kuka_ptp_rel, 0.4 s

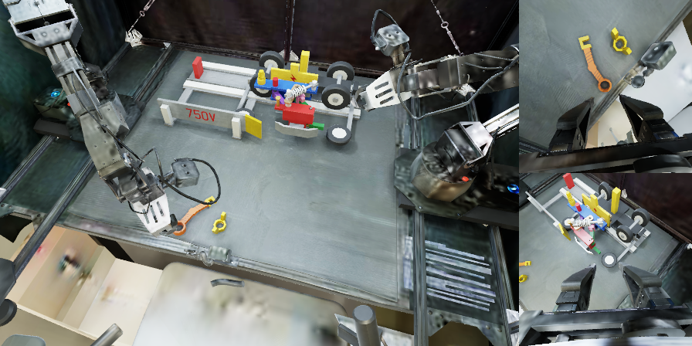R joints 23 -46 52 -44 69 81, 52 -243 210, 49 51 -71, 71 -70 -2, 44. L joints -44 22 5 13 61 -94, -282 130 59, 12 -16 -98, -74 -67 2, 49. Camera -563 -161 708, 57 15 -81, 25 -97 -1

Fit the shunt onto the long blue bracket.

R: PTP_REL {A1 0.25, A2 -0.15, A3 0.06, A4 -0.01, A5 0.24, A6 0.12}
R: GRIP(45.1)
L: PTP_REL {A1 -0.23, A2 -1.49, A3 -0.26, A4 -0.01, A5 -0.42, A6 0.09}
L: GRIP(49.1)
